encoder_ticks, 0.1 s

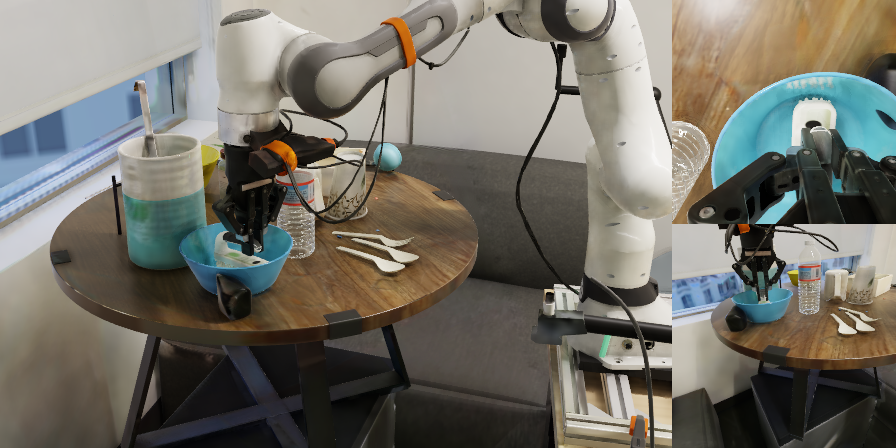R joints 12 18 17 -95 -7 113 62, 580 295 73, 0 1 -100, 50 87 1, 18. Camera 230 1366 590, 18 -90 -39, -98 -20 0
2186,2253,2243,966,1974,3332,2749,18

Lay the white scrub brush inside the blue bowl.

2189,2261,2241,974,1966,3333,2746,0
